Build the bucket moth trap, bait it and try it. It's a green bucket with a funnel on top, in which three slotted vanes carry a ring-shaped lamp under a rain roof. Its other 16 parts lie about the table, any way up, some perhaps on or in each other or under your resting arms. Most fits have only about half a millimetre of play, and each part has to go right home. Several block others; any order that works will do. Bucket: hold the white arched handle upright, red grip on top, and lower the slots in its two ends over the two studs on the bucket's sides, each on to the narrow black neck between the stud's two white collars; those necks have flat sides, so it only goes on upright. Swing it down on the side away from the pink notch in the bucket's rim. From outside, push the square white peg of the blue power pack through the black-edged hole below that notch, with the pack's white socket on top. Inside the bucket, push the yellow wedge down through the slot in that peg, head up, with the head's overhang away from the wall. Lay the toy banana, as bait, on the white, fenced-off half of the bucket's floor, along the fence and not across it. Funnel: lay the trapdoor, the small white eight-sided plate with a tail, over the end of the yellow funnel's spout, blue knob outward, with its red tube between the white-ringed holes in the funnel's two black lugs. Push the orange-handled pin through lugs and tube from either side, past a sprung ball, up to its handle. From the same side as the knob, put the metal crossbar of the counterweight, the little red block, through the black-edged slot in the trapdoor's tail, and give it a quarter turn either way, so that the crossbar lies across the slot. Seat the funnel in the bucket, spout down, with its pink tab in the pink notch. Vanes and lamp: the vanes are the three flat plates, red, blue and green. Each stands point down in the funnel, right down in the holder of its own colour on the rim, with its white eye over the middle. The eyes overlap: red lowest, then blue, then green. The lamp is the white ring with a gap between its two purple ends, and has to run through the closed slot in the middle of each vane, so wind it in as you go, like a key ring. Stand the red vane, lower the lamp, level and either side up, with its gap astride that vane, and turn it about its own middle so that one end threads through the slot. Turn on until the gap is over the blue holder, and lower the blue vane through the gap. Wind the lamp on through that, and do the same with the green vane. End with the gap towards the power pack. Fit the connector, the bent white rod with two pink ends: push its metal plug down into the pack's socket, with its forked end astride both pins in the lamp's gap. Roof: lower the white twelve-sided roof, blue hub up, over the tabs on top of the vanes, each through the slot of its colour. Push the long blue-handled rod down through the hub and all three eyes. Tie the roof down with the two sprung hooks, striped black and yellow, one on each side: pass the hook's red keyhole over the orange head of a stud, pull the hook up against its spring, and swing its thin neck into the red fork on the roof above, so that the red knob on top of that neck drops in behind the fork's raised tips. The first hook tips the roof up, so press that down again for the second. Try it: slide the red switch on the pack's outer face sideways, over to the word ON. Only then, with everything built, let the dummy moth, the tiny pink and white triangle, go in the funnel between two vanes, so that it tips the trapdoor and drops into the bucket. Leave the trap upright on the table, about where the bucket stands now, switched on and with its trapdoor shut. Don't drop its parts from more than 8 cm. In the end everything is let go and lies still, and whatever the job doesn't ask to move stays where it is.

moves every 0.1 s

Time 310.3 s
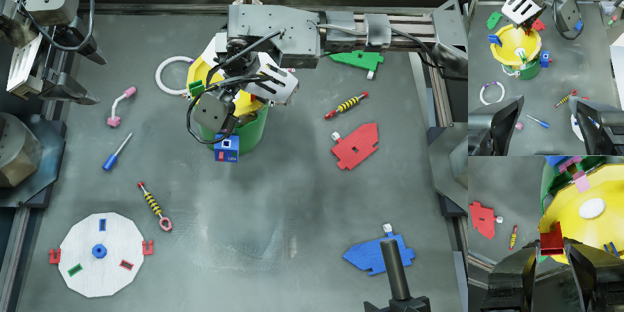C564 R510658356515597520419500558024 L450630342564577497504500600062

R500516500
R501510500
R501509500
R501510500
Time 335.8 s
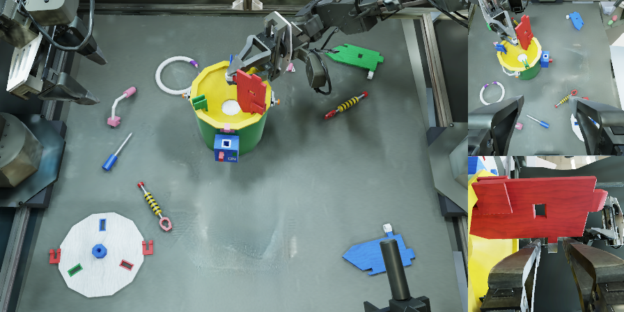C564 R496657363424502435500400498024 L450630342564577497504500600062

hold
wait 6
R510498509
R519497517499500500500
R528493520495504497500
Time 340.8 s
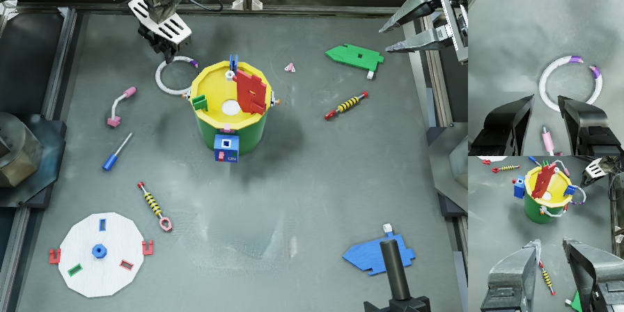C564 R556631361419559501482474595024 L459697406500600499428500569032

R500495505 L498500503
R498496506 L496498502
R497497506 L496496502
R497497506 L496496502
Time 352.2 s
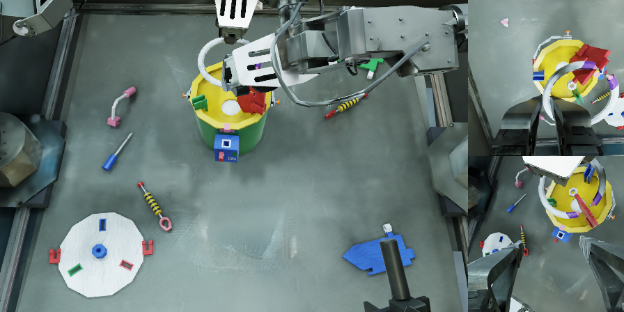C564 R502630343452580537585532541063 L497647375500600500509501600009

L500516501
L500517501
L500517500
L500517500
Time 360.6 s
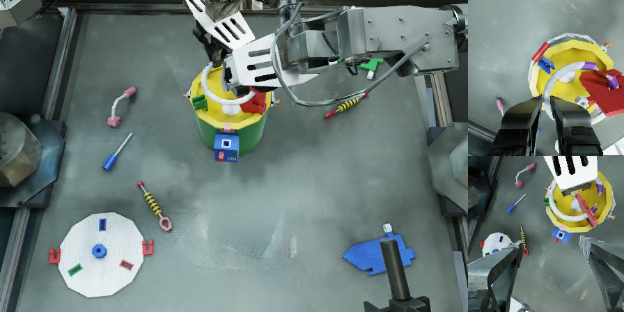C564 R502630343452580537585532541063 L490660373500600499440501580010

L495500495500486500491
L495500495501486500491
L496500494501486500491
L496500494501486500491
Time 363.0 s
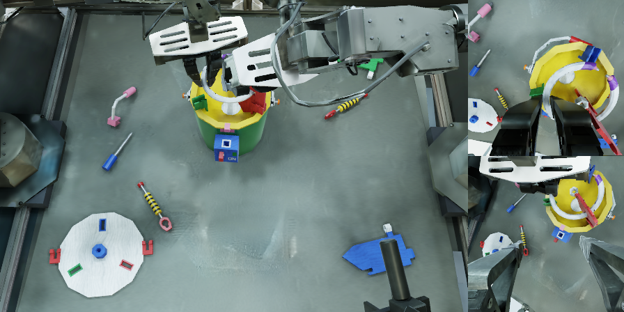C564 R502630343452580537585532541063 L485660362501600499403501475010

L502502491500486500491
L501502491500490501491
L501501492500493501491
L501501494501495501491
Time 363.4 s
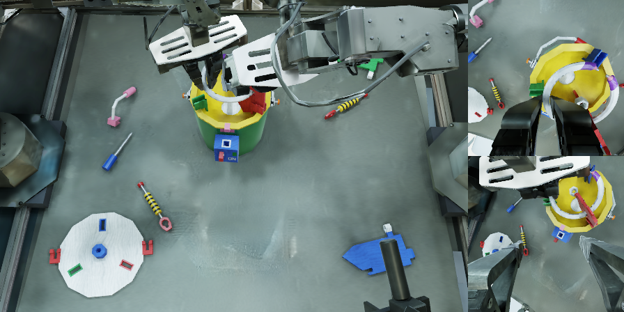C564 R502630343452580537585532541063 L485660360501600499409501458010

L501502494501496501491
L501501495
L501501496
L500502497
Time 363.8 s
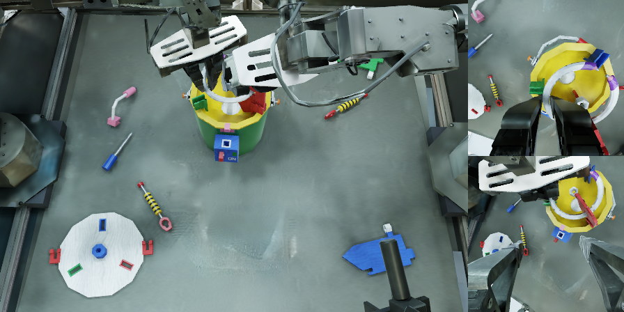C564 R502630343452580537585532541063 L485660359501600499411501455010

L500502497
L501501497
L500502497
L500502497
hold
L500502499
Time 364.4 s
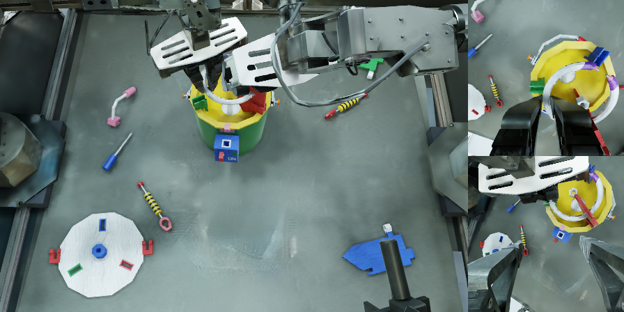C564 R502630343452580537585532541063 L486660359501600500410501456010

hold
hold
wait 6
L500501501498500497491
L499504501495499495491
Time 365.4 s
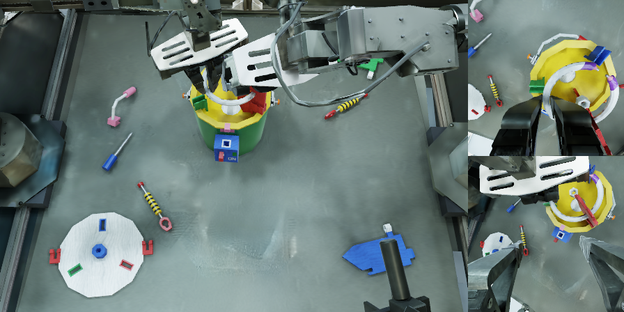C564 R502630343452580537585532541063 L486661358502600499410501456010

L499506501494499493491
L499507500494499492491
L499504501496499494491
L498502501498499497491
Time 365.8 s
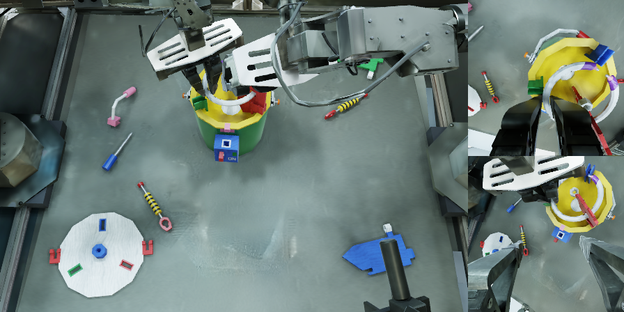C564 R502630343452580537585532541063 L486662358509599494411505456009

hold
L498500501
L498499501
L498499501
L498500501
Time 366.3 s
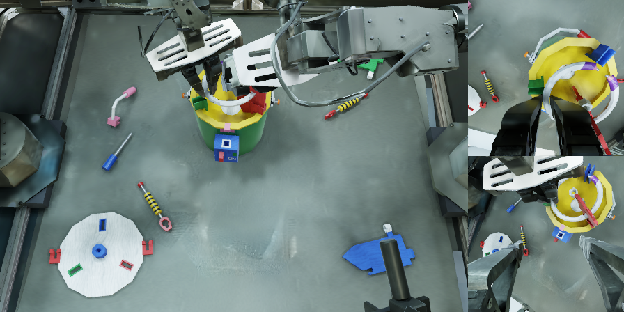C564 R502630343452580537585532541063 L486662358510599493411505455009

L499500501
hold
hold
L499499502
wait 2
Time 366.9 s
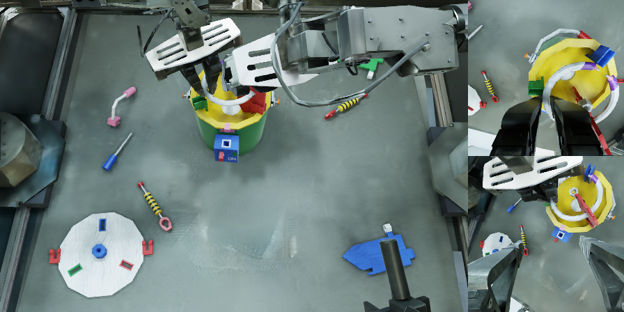C564 R502630343452580537585532541063 L486662358510599493411506455009

hold
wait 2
L500499500500500500515
L500500500500500500515
L500499500500500500512
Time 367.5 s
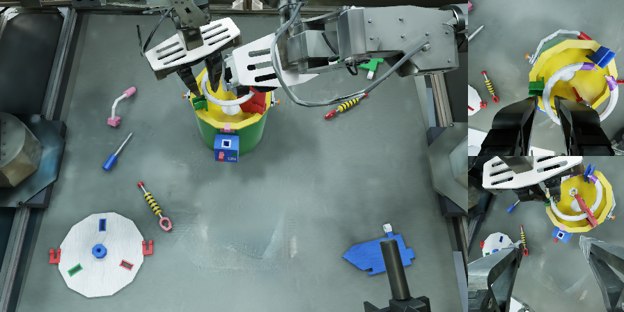C564 R502630343452580537585532541063 L485662359509599493411505455022

hold
hold
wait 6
L499487500500501499500
L498473500
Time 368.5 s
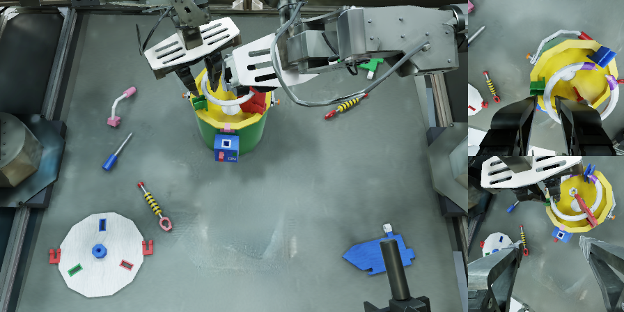C564 R502630343452580537585532541063 L485662358509599492411505455023

L494466502503507497500
L490466503506513496500
L488473503508516495500
L487479501508517495500
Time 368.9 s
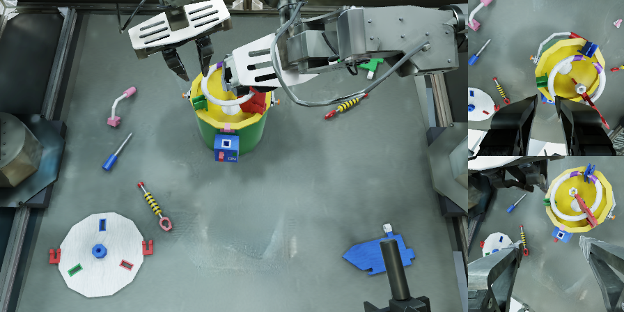C564 R502630343452580537585532541063 L481650360513599497405511471023

L486484500509518495500
L485490499509519496500
R511509495496500497469 L485492499509520496500
R522519492493500494469 L485494499509519496500
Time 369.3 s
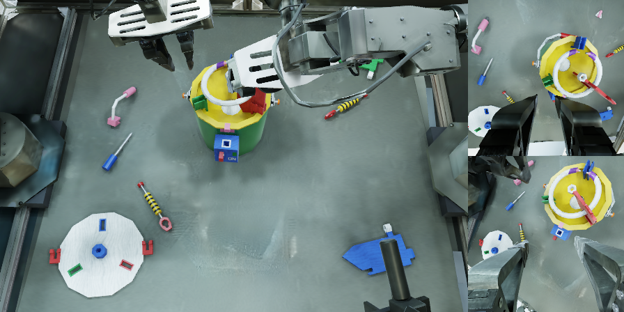C564 R504632342453581535586532541043 L476645360520598503402520495023

R529526489490500492481 L487496499508517497500
R532529489489501491500 L489497499507515497500
R531527490490501491500 L491498499506513498500
R531528489489501491500 L491498499506513498500
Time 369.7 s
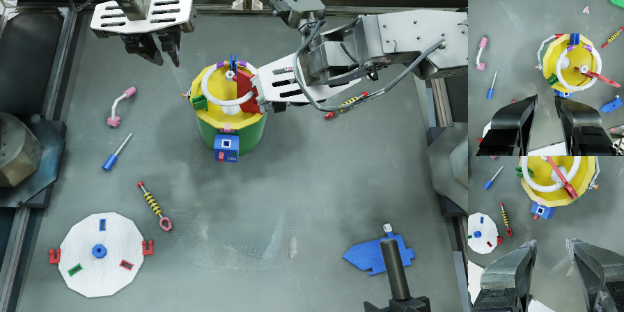C564 R514640337462589524589528536032 L472643360525597507404524515023

R532528488489501491500 L491499499506513498500
R532529489489500491500 L491498499507513498500
R532529488489500491500 L491499500507513498500
R532530488489500491500 L491498498506513498500
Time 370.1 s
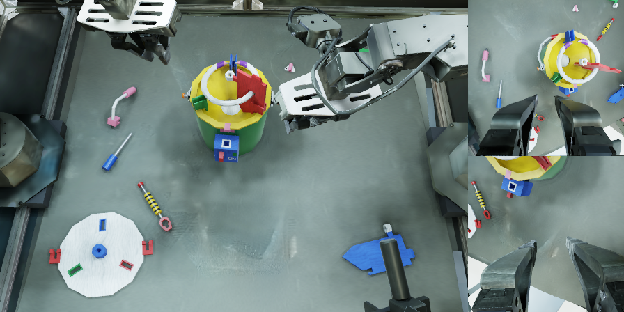C564 R525650333471595512592524532032 L468640360530595510409526532023

R532530487489500491500 L491499499506513498500
R532530487489500491500 L492499499506513498500
R532529488489501491500 L492499499506513498500
R532530487489501491500 L492499499506513498500
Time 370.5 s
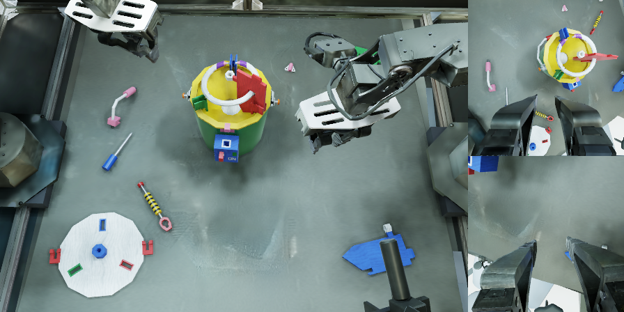C564 R536659329480598499594519529032 L464638360536593512416527548023

R532530487489501491500 L492500500506513498500
R532530487488500491500 L493500500506513498500
R532530487488500491500 L493500500505513498500
R532530487489501490500 L492500501505512499500
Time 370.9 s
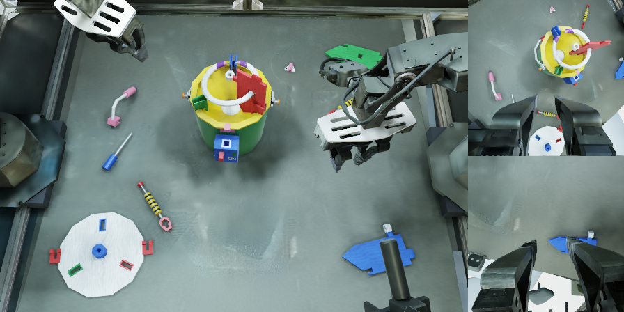C564 R545667325488598488595515527032 L461636360541590512426526562023

R532530486489501490500 L492500502505511499500
R532530486488501490500 L493500501506512499500
R533531486488501490500 L493500501505512498500
R532531486489501491500 L493500502505512498500
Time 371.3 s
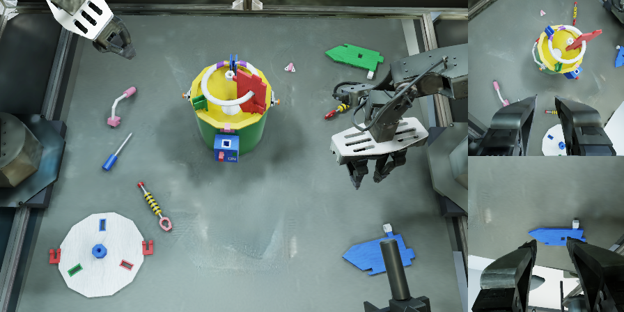C564 R557678320499596473596508526032 L457633360547587511439523576023

R532531485489501491500 L492500502505511498500
R529530486490502491500 L493501502505511498500
R525529487491502491500 L494501502504510499500
R522525489493501493500 L495502502504508499500
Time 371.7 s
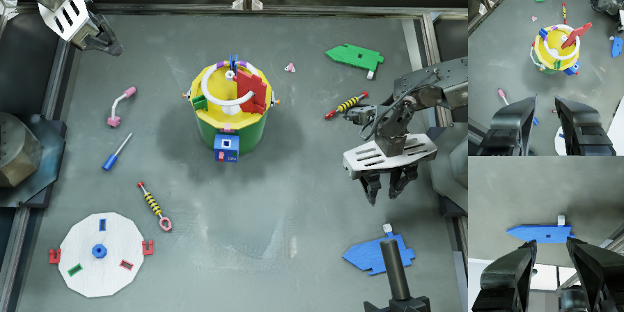C564 R565687315505593463597504525032 L454631360552585510452520585023

R519521491495501494500 L497503501502507500500
R515516493496501495500 L499504501501505501500
R510514493497501496500 L499505502501505501500
R508514494498501496500 L498505501502505501500
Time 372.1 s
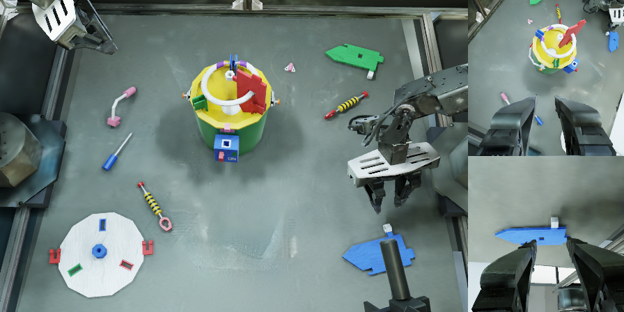C564 R568691313507591460597503524032 L452630360555583509459517590023

R508514494499501496500 L499504501502505500500
R508512494499500497500 L499504501501505500500
R509512493499499497500 L499505502501504501500
R508512493499499497500 L500505502501504501500
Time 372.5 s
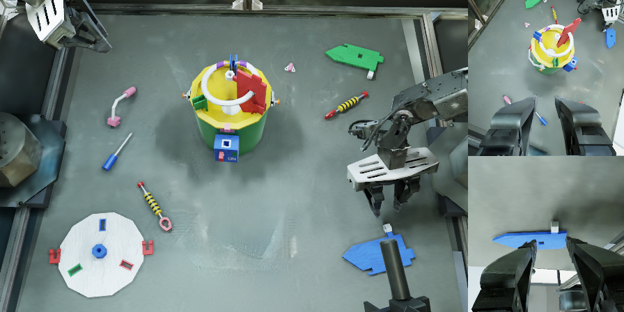C564 R568694312507591460597502523032 L450629360557582508465515593023

R509512493499500497500 L500505501501504501500
R508509495499500497500 L501506502
R507506496499500497500 L502507502
R507505497499499497500 L503507501
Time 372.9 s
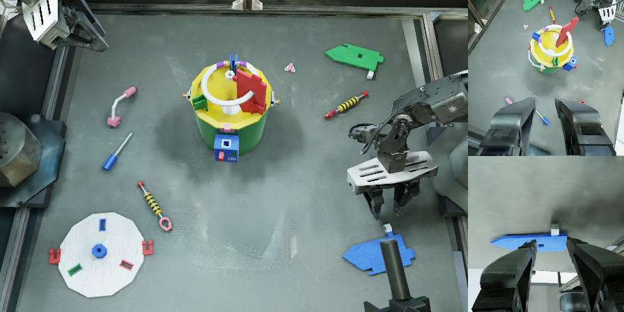C564 R569696312507591459597502523032 L450629360558581508468514594023

R507505497499499497500 L503507502
R507504497499499497500 L504508501
R507504497499499497500 L504507502
R506503497 L503506502
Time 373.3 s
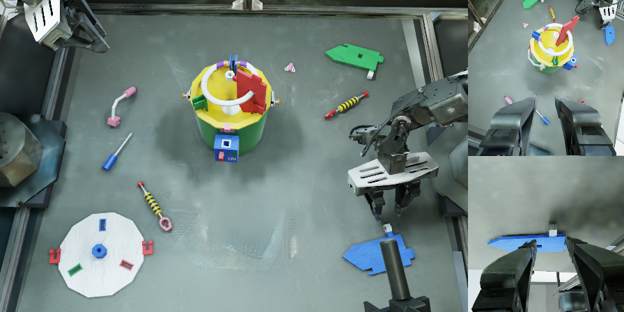C564 R570697311509591459597501523032 L450630360557582507468514594023

R504502498 L502504501
R502501499 L502502501
hold
hold
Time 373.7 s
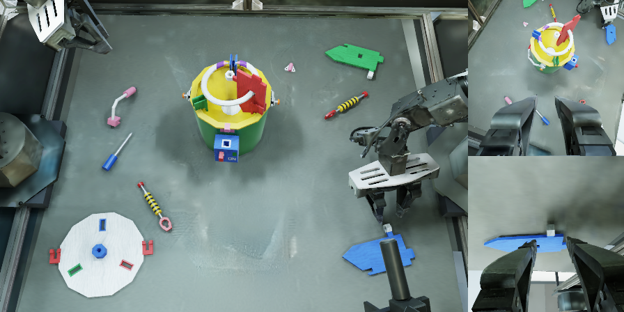C564 R570697311510590459597500524032 L450630360556582507468514594023

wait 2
R500506497
R502510495
R502512494
R501511495
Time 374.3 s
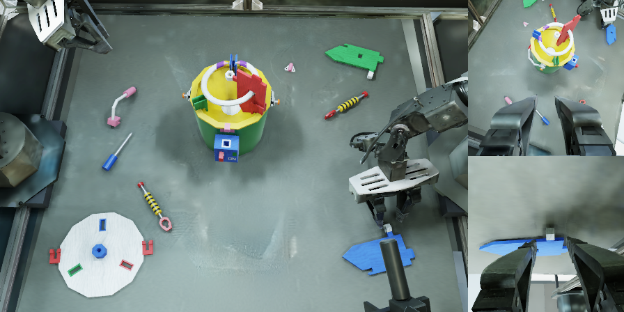C564 R571700309510590458597500524032 L450630360556582507468514594023

R501510496
R500508497
R501507497
R500507498
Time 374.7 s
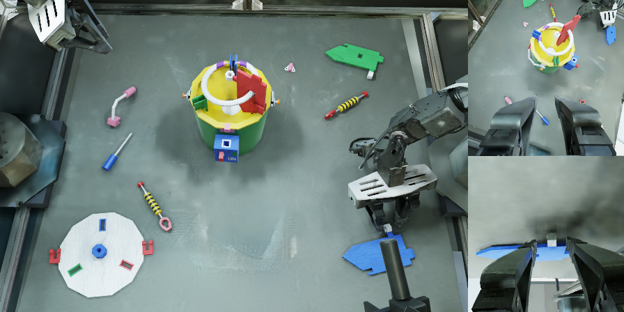C564 R571703308510590458597500524032 L450630360556582507468514594023

R501507498
R500505499
R500502499
hold
